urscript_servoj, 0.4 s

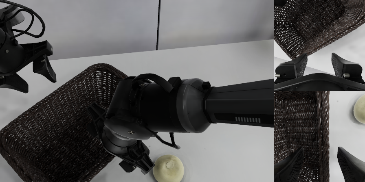R joints 50 112 -74 -19 40 116, 310 -5 104, 33 11 -94, -75 -57 -33, 56. L joints -14 120 -103 -20 65 -4, 454 127 158, 13 -35 -93, 4 94 -35, 56. Camera 5 11 613, 64 -12 -76, -18 -98 0
servoj([0.8803, 1.9520, -1.2833, -0.3369, 0.7005, 2.0322]) # right
rq_move(112) # right
servoj([-0.2409, 2.0908, -1.7945, -0.3497, 1.1324, -0.0707]) # left
rq_move(111) # left

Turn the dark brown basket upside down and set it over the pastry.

servoj([0.8626, 1.9834, -1.2682, -0.3448, 0.6535, 2.0356]) # right
rq_move(125) # right
rq_move(113) # left
